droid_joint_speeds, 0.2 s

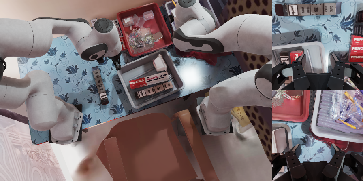R joints 19 -22 12 -158 -7 134 -31, 330 -249 194, 6 -17 -98, 35 -92 18, 66. L joints -77 -22 28 -160 14 142 149, 228 103 182, 1 -6 -100, 97 23 -1, 54. Camera -262 28 1201, 31 -1 -95, -6 -100 -1

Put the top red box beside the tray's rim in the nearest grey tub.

[0.00, 0.00, 0.00, 0.00, 0.00, 0.00, 0.00, 0.22, 0.02, -0.07, 0.06, -0.02, 0.05, -0.05, 0.03, 0.37]
